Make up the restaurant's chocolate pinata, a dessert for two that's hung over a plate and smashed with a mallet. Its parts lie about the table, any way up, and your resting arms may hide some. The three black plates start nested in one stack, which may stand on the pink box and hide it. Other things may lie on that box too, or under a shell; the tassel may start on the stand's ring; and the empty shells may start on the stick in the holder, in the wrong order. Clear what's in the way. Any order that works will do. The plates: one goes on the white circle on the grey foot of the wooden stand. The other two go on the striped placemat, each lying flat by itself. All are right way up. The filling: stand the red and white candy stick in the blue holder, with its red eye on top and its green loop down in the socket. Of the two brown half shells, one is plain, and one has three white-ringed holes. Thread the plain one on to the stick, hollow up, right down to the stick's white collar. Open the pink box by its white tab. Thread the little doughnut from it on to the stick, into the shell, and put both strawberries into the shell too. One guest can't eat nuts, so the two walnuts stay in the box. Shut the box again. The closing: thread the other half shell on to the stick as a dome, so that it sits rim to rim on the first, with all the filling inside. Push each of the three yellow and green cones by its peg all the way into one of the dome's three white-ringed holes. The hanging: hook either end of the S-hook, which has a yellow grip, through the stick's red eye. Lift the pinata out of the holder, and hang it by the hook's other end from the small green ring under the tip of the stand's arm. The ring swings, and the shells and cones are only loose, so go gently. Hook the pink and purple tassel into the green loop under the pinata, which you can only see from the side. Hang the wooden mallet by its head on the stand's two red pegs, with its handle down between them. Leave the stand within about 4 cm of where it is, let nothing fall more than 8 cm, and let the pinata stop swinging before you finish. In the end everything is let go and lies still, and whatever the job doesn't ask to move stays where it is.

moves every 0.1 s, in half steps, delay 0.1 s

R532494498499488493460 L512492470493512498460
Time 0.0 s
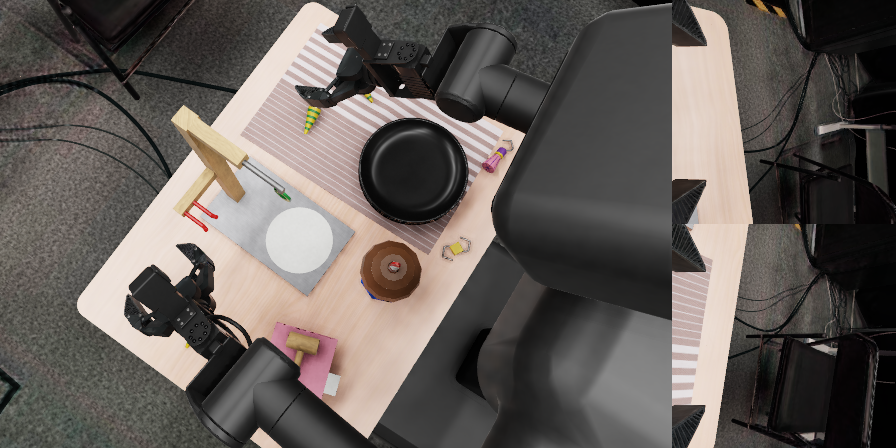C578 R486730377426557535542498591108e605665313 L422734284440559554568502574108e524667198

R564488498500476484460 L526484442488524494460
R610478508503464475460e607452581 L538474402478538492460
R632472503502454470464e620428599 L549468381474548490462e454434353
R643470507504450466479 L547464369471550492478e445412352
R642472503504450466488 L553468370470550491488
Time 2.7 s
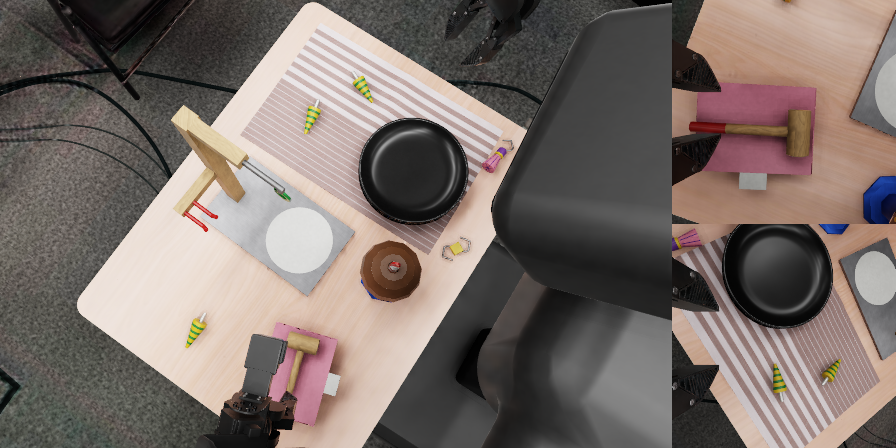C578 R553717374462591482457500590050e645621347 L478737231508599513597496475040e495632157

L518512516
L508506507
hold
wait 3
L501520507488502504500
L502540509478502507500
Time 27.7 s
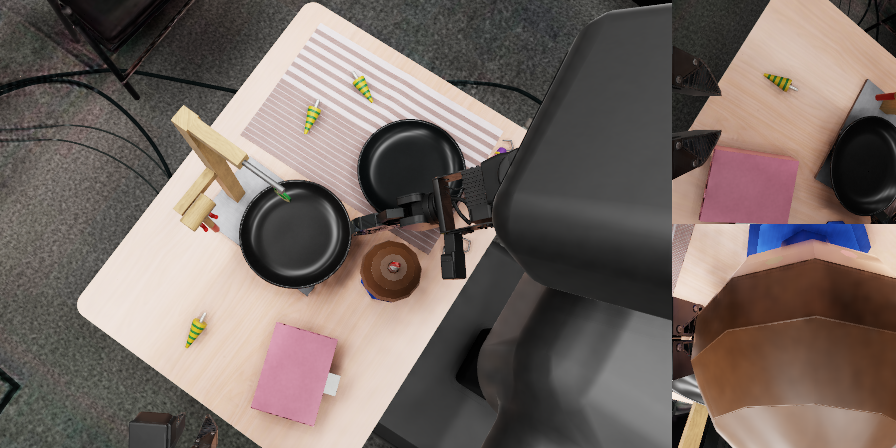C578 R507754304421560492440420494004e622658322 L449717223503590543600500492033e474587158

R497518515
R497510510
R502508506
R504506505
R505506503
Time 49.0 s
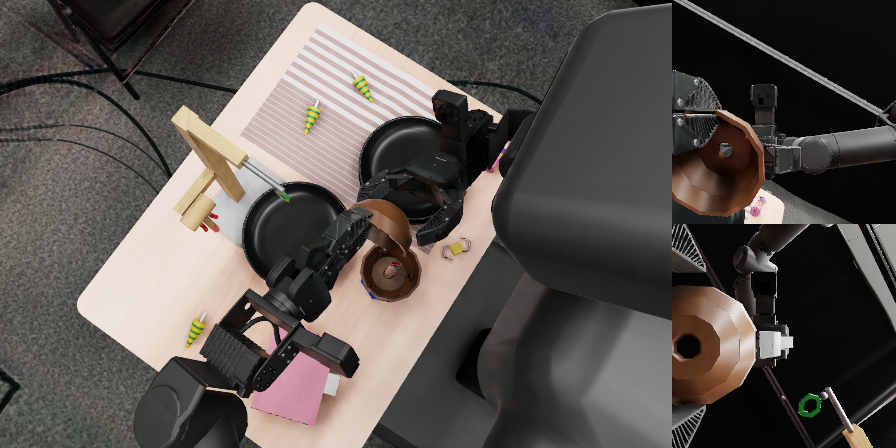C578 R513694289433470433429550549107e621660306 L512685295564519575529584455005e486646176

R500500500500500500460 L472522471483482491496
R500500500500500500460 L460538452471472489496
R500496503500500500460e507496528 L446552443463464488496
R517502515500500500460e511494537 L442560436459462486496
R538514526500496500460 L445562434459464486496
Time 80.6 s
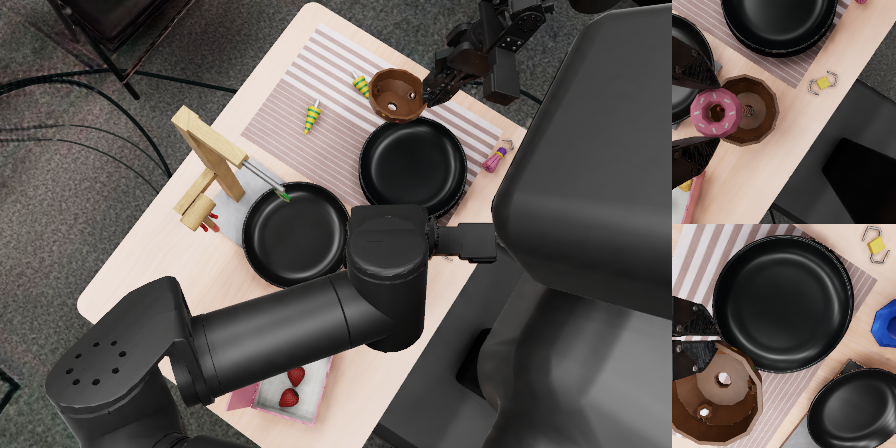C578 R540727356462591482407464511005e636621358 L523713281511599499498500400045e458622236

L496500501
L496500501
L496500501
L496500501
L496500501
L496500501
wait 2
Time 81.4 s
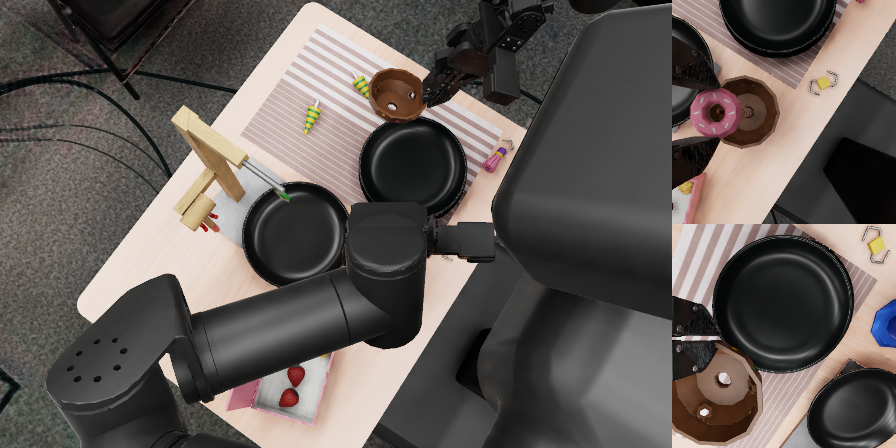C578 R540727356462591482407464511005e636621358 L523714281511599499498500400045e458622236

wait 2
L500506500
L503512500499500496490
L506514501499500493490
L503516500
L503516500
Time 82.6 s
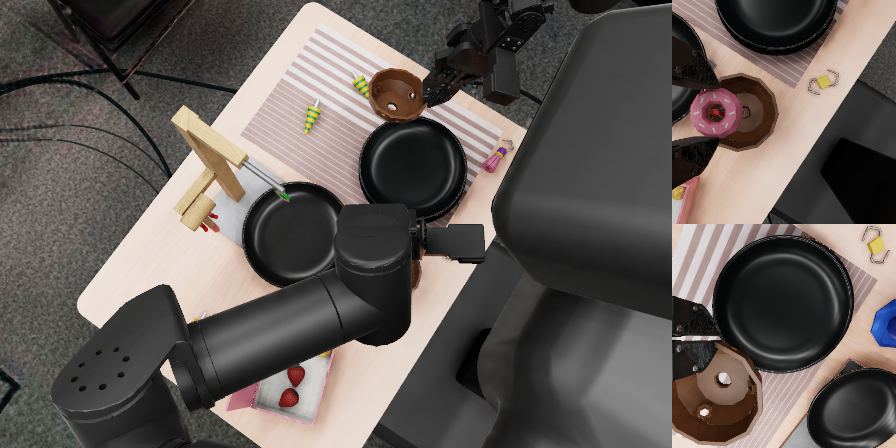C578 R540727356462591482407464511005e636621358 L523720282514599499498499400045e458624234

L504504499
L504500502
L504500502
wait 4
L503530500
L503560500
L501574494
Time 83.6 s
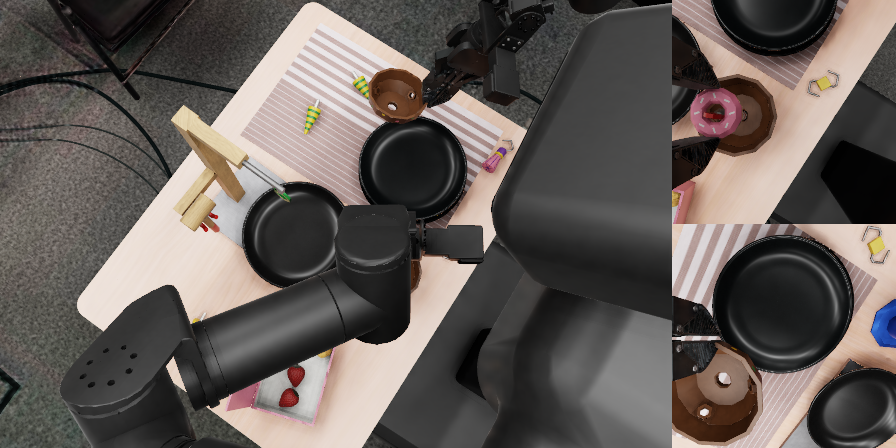C578 R540727356462591482407464511005e636621358 L523724282514599500498500400045e459626234

L501574494
L499566496
L501556494
L500544497
L502536496
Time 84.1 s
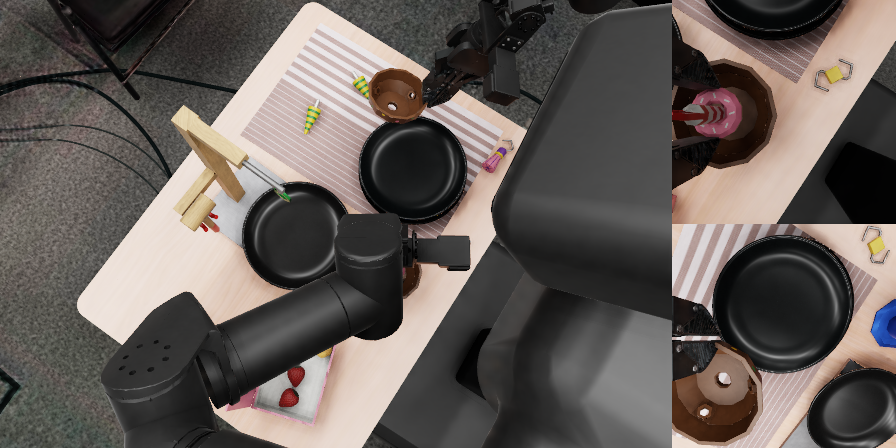C578 R540727356462591482407464511005e636621358 L523740282514599499498500400045e463633234

L500526497e510520490
L500518497e509516488
L500508497
hold
hold
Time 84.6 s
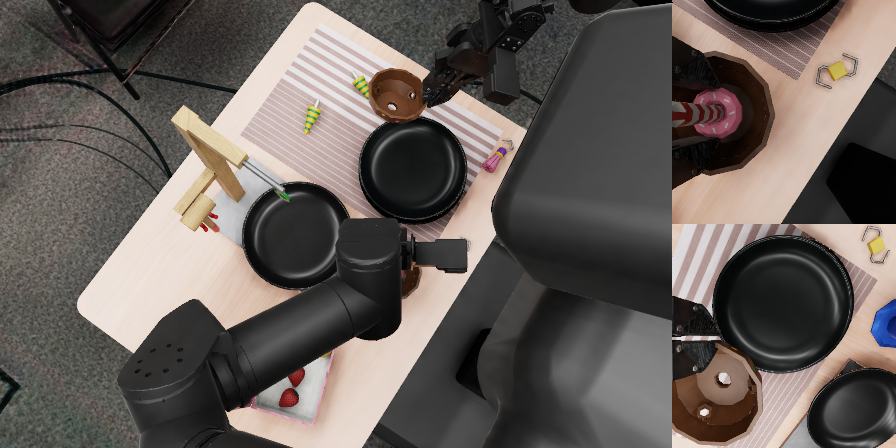C578 R540727356462591482407464511005e636621358 L524745282514599499497500400045e465637233

hold
L499502498500500500514
L499502498500500500507
hold
hold
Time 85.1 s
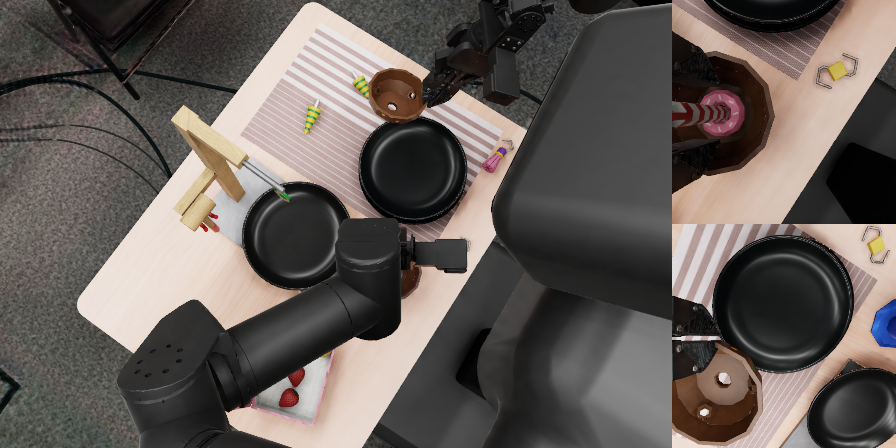C578 R540727356462591482407464511005e636621358 L524745282514599499497500400050e465636233

hold
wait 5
L499480498
L499460498
L500430503
L501410507
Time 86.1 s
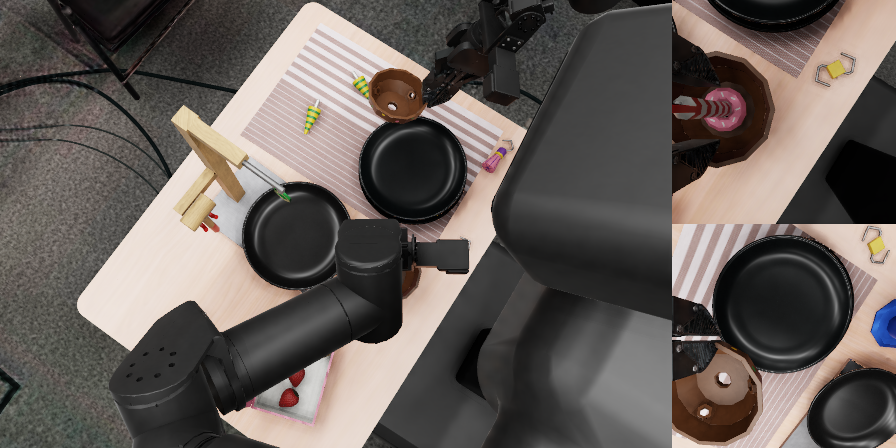C578 R540727356462591482407464511005e636621358 L523740281514599498498499400050e463634233

L497388510
L495376509
L487390503503494500500
L481412495503490500500
L465470469500472503500
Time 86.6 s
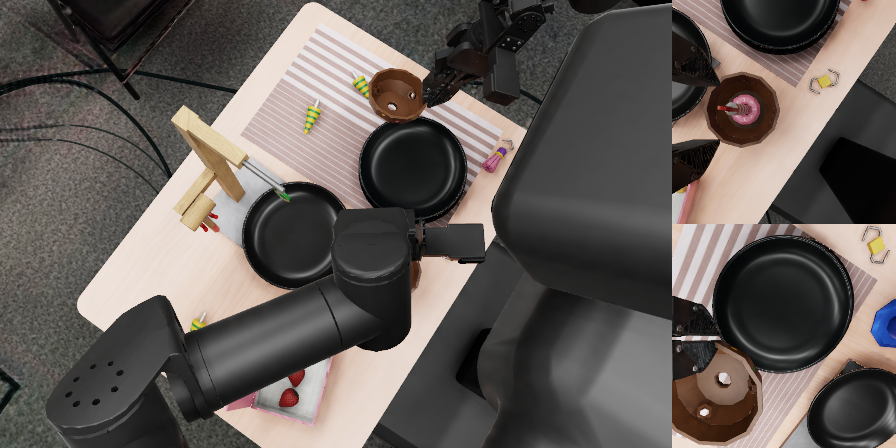C578 R540727356462591482407464511005e636621358 L522715280514599499501499400050e457625230

L452520451499458506500
L451554431495450504500
L450562427494448502500
L448566427495446504500
L446566428495446504500
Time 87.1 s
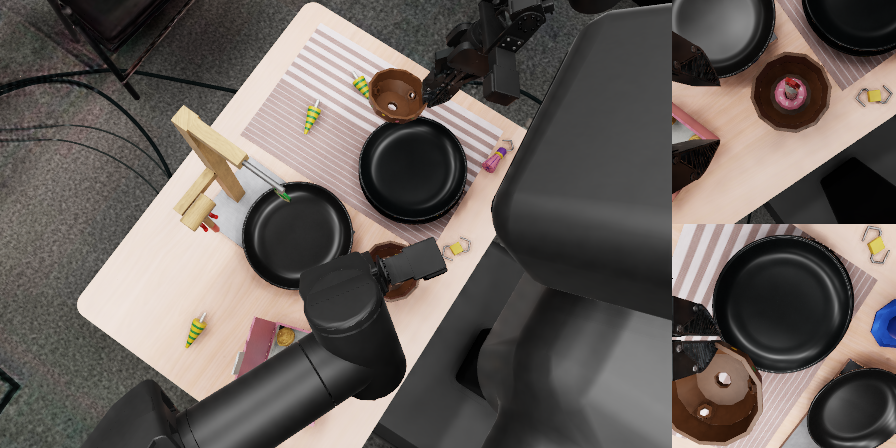C578 R540727356462591482407464511005e636621358 L508723267509600502540498408050e459630210

L449568428495446504500
L446568428495444504500
L449566428497444502500e566530403
L445566429497444502500
L450564430495446504500
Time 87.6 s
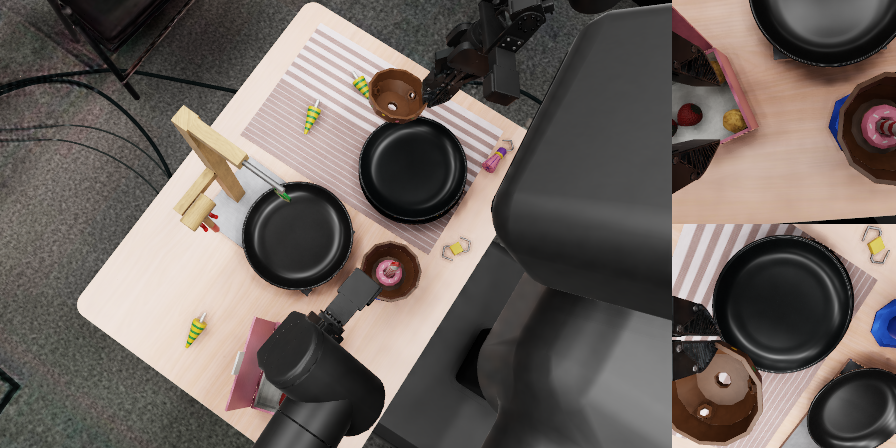C578 R540727356462591482407464511005e636621358 L493740249503600502579499438050e471638185

L449560435497450505500
L467542457498464501500
L478528472498476501500
L489510493500490500500
hold
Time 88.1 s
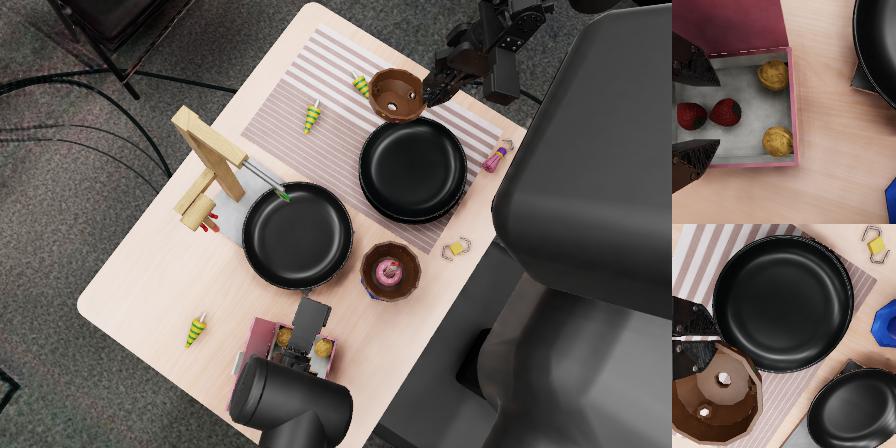C578 R540727356462591482407464511005e636621358 L483751236500600500594500466050e482641175

L502498509
L499498508
L499498508
L499498508
L499498508
L501498507
L501498507
L499498506
L501498504
L501498504
L501498504
L501498504
L501498504
L501498504
hold
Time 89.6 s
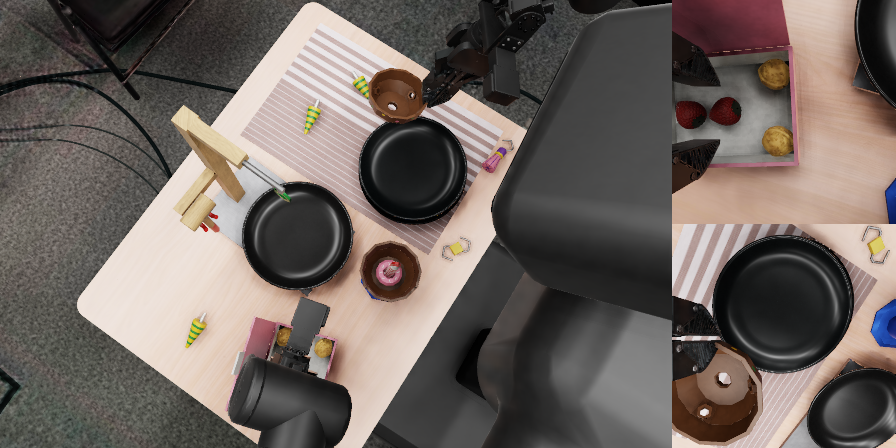C578 R540727356462591482407464511005e636621358 L483751237500600500594499467050e482642175

hold
hold
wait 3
L498506501500500500487
L498512501500500500487
L499512498500500500490
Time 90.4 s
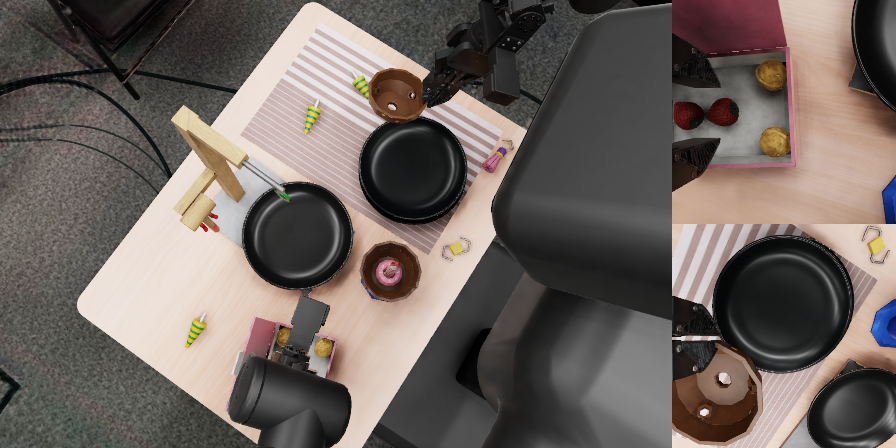C578 R540727356462591482407464511005e636621358 L483752237501600500594500467045e482642175

L499512498
L502516499
L502514499
L502514496
L502516496
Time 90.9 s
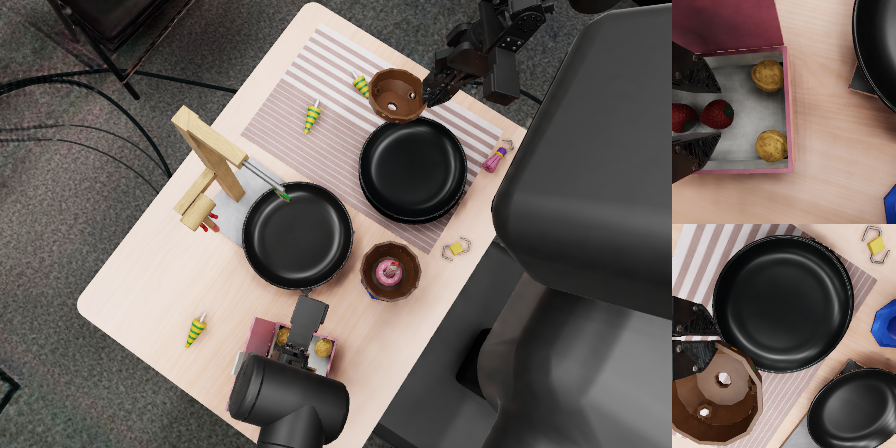C578 R540727356462591482407464511005e636621358 L483754238500600500594500467038e482643176

L502514496
L505514496
L505516496
L503514495
L503514495
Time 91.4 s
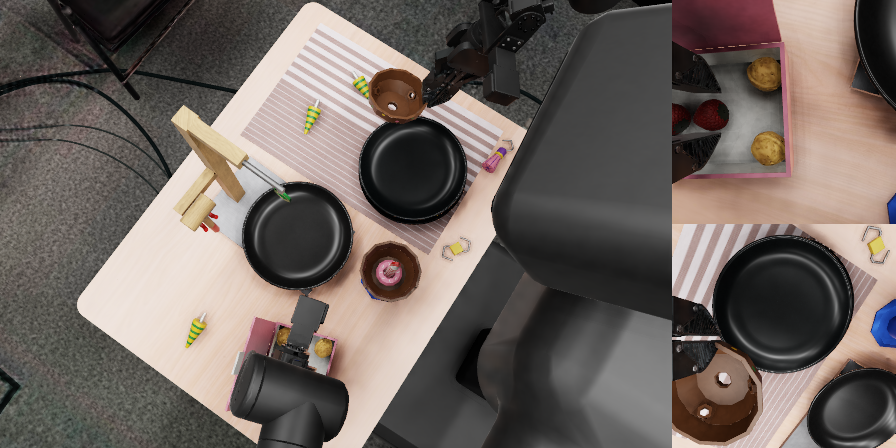C578 R540727356462591482407464511005e636621358 L483757238500600500594500467038e483644177

L502516496
L503514495
L503514495
L503516495
L503514495
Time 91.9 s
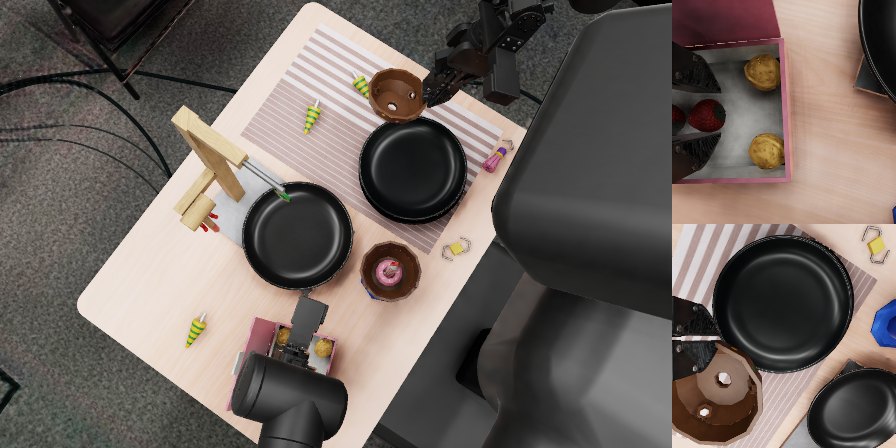C578 R540727356462591482407464511005e636621358 L483760238500600500594500467038e483645178

L503508495
L503504498
L502504496
L502504496
L502502496
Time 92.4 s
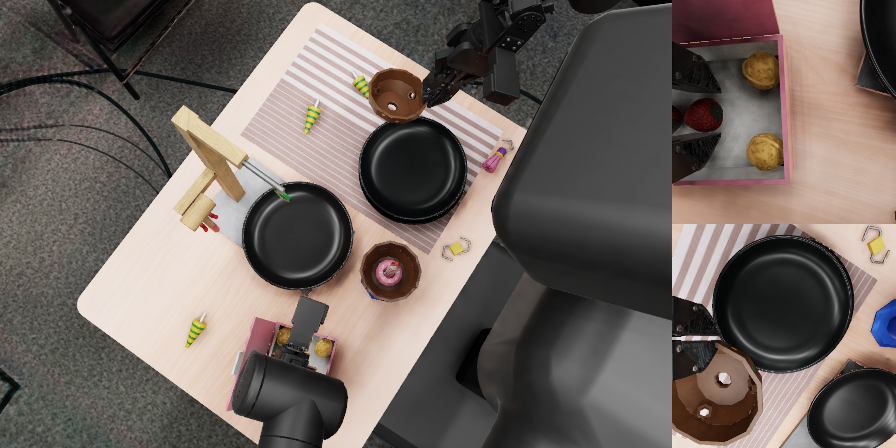C578 R540727356462591482407464511005e636621358 L483761238500600500594500467038e484646179

L502502496
L502502496
L502502496
L502502496
L502502496
L502502496
L502502496
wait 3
L499500498500500500479
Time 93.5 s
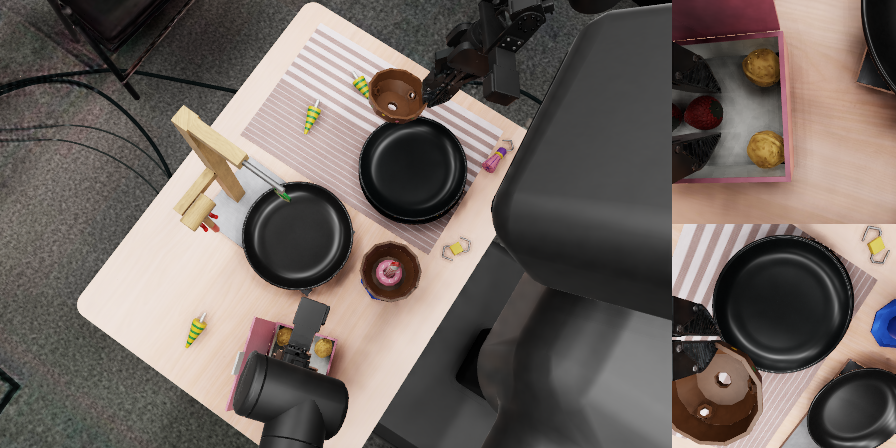C578 R540727356462591482407464511005e636621358 L483762238501600500594499467038e484646178

L500500500500500500479
L500500500500500500484
L500500500500500500490
L500500500500500500490
L500500500500500500491
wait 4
L502476499
L502454499
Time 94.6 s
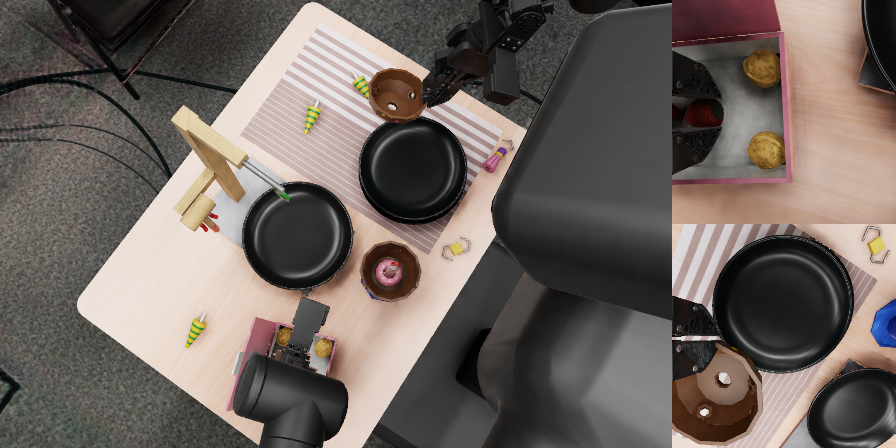C578 R540727356462591482407464511005e636621358 L483761237500600500594500467027e483645178

L506430511502506499490
L508416519502510499490
L520422542505530496490
L535436561508548494490
L543444568508556491490
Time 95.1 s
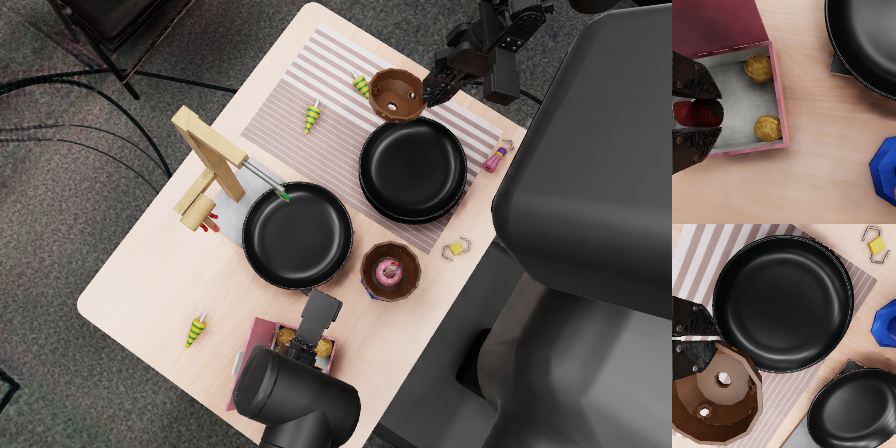C578 R540727356462591482407464511005e636621358 L487745242503600501588497453027e477639178

L542446566508558491490
L543454571508558491490
L545462571507556492490
L548476574507556492490
L550488577508558491490
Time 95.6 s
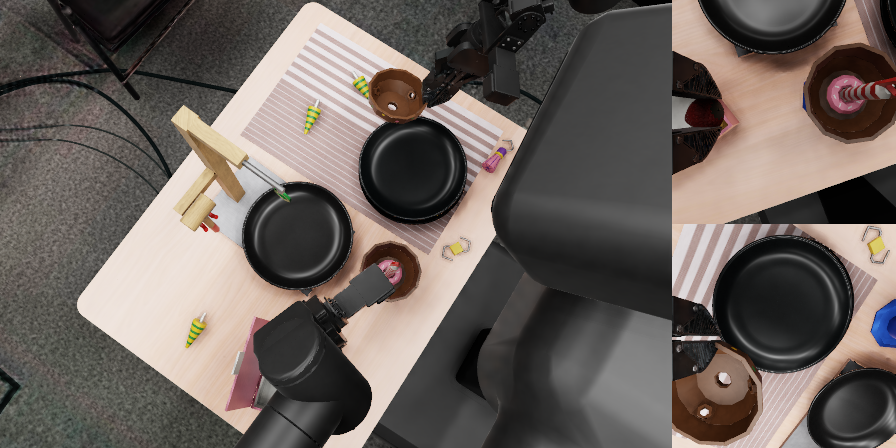C578 R540727356462591482407464511005e636621358 L500734258514599503554495416027e465634191

L549496576507558492490
L548498577508556494490
L546498575508552494490e493506579
L541498569505550493490e499506577
L531498552503536495490
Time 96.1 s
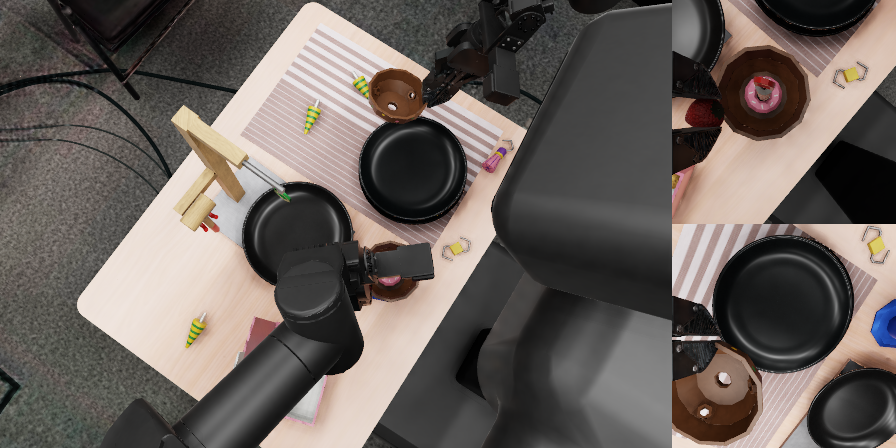C578 R540727356462591482407464511005e636621358 L515733276523597499506498400027e461634211

L514498537504520499490
L504498518503508500490
L501498507
L497498502
hold
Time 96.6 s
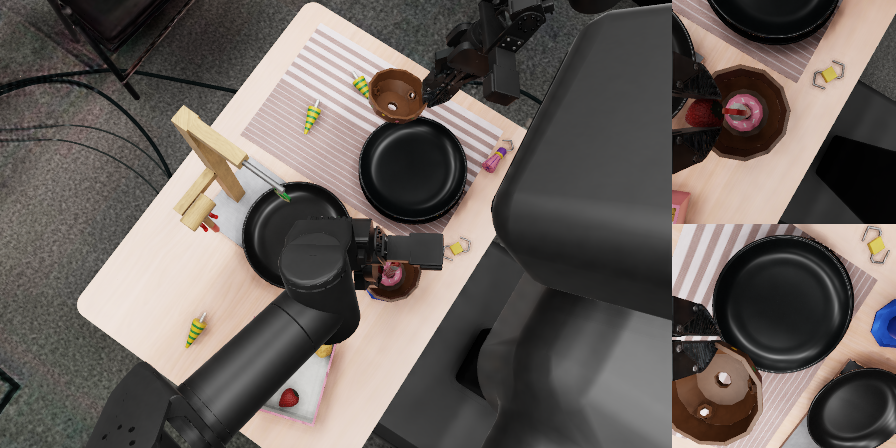C578 R540727356462591482407464511005e636621358 L518733282524597498493500400027e461635218

L498498504
L498498504
hold
L498498504
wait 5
L503518500
L507536499
L512540493
L512536493
L509524495
L508516497
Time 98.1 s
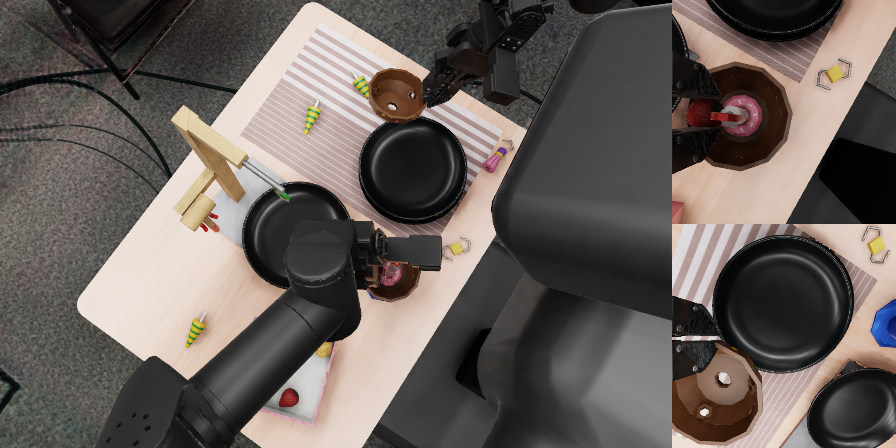C578 R540727356462591482407464511005e636621358 L519740283524597499493500400027e463637220

L506510495
L505506496
L505502496
L503502498
L503502498
L505502496
L505502496
L503502498
L503502498
L505502496
L505500496
L503500498
L503502498
L503502498
L503502498
L503502498
L503502498
L503500498
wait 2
L502500499499500498514
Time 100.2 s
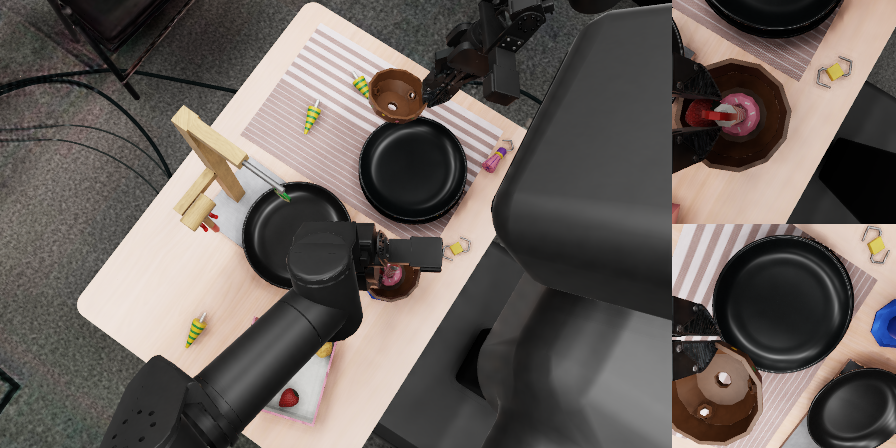C578 R540727356462591482407464511005e636621358 L519741282524597498493500400026e464638220

L502500499499500498509
L500500500500500500506
hold
hold
hold
